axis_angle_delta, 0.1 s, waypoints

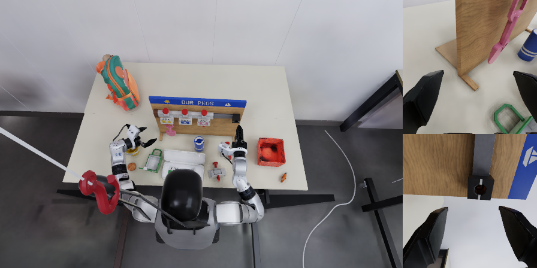R 358 -197 209, 100 0 -2, 2 5 100, 59. L 376 220 105, 63 -70 -35, -72 -69 9, 81. Camera -107 -45 1069, 46 1 -89, 4 -100 1

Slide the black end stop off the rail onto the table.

right position: 0.5 0.6 0.6; rotation: 0.21 -0.97 0.08 1.9; gripper: 6.0
